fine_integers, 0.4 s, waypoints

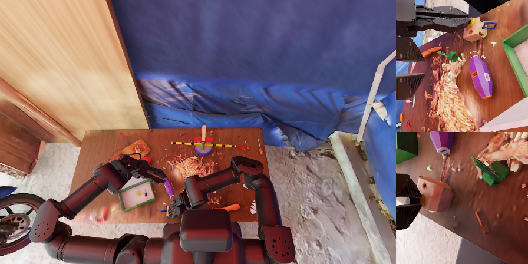R 170 170 72, -15 46 -88, -95 -31 0, 12. L 324 202 200, -18 -68 -72, 98 -9 -16, 19. Camera 64 8 1268, 45 1 -90, -1 -100 -1
16954,16956,7161,-22546,16444,5813,1162,32371,20234,20028,18591,18118,-9058,1867

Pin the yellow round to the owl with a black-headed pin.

16943,16987,7159,-22522,16417,5858,2480,32373,20244,20031,18591,18122,-9050,1914
